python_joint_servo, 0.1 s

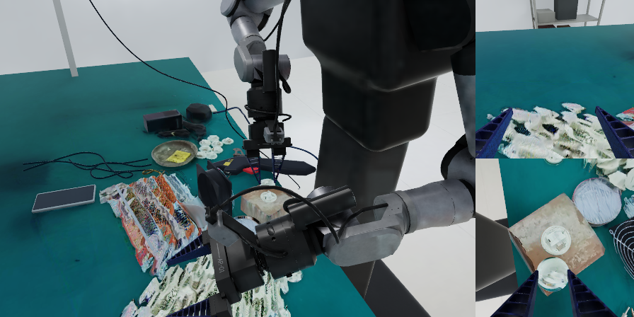R joints -30 -66 77 -137 -26 48 -82, 149 -90 64, 9 49 -86, 98 -19 0, 37. L joints 11 14 -8 -106 13 12 91, 442 210 125, 95 -16 -28, -17 -99 1, 103. Camera 465 609 611, -27 -80 -53, -95 32 0
right.servo_j([-0.523, -1.148, 1.352, -2.390, -0.459, 0.846, -1.433])
right.gripper.move(0.037)
left.servo_j([0.194, 0.246, -0.145, -1.850, 0.232, 0.211, 1.595])
left.gripper.move(0.103)

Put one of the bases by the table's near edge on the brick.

right.servo_j([-0.518, -1.143, 1.355, -2.377, -0.453, 0.839, -1.435])
right.gripper.move(0.030)
